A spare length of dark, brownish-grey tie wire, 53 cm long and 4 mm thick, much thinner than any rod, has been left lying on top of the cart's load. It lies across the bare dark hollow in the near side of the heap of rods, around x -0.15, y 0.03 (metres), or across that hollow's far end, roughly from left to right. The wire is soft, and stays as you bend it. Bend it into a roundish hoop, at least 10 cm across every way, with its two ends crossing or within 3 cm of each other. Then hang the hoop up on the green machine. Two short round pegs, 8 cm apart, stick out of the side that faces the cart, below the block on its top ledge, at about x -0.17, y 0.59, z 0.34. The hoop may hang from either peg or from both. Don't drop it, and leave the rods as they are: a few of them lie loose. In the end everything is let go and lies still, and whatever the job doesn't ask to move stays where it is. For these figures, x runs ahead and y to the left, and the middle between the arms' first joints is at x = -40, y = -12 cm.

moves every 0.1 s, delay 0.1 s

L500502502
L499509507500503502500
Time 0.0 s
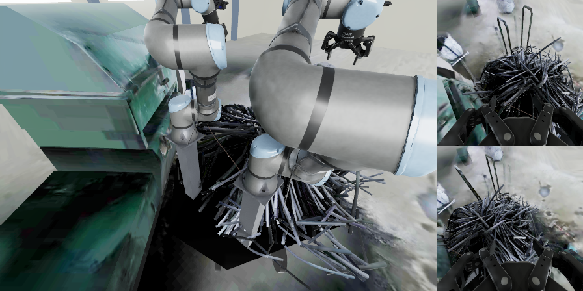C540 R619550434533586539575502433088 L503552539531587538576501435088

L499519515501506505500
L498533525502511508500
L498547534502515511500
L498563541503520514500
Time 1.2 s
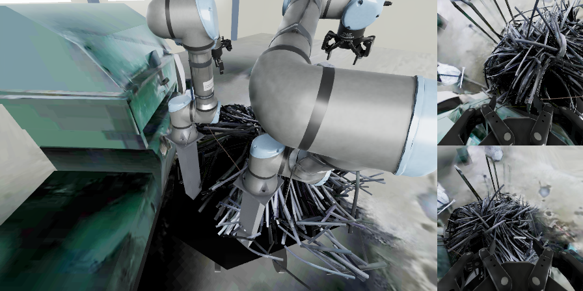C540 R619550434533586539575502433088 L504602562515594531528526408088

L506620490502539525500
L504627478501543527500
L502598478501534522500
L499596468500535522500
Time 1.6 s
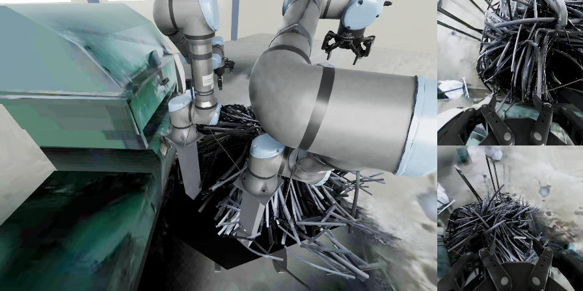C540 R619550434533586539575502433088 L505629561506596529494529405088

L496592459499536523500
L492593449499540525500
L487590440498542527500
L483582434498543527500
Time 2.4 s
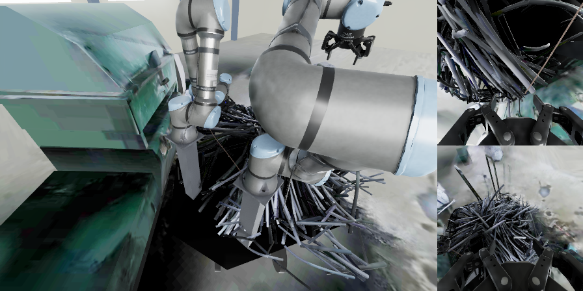C540 R619550434533586539575502433088 L500670536485594530428511431088

L475524447497529519500
L477516456497524516500
L481510465498519513500
L486506475498514510500
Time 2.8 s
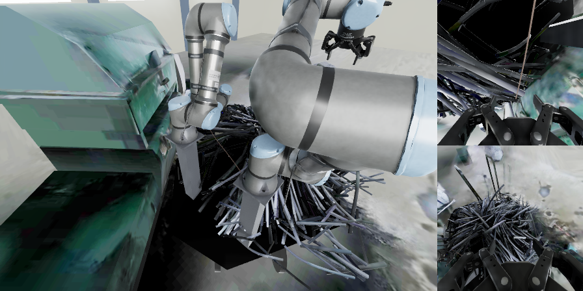C540 R619550434533586539575502433088 L494677523478592533413496451088

L491503484499509506500
L495502491499505504500
L497501495500503502500
L498501498
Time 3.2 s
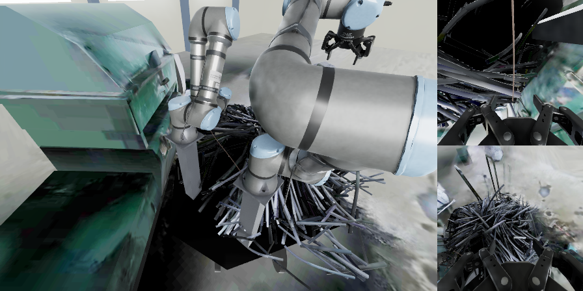C540 R619550434533586539575502433088 L492678518475591534409490460088

L499500499
hold
hold
R498506507499498501500
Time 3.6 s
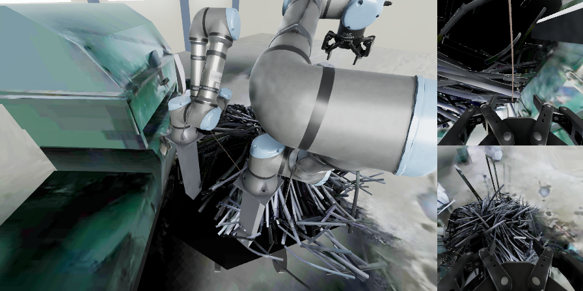C540 R619550434533586539575502433088 L491678518475591534409489461088

R493523525496493503500
R483551552492485505500
R468586580488475509500
R471577571489478508500
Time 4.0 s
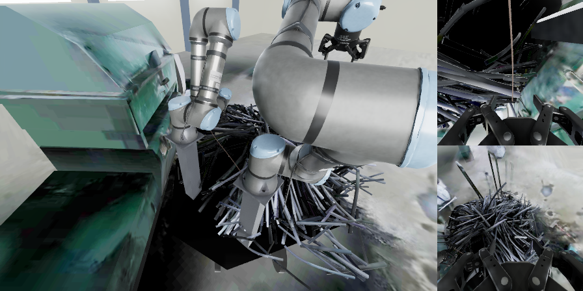C540 R618553437530587538577501436088 L491678518475591534409489461088

R453605583486471510500
R461581561489478508500
R440612569485470511500
R451588551488477509500
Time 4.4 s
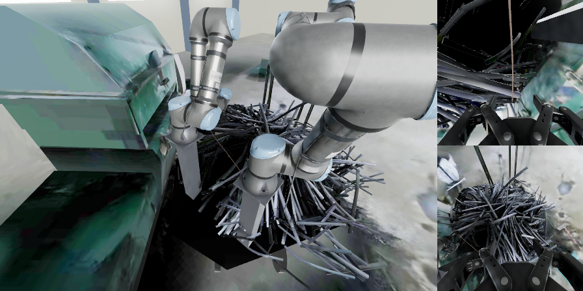C540 R609577458515593533589502455088 L491678518475591534409489461088

R426622554484468512500
R440596538488475509500
R415628533484467513500
R433599520487475510500
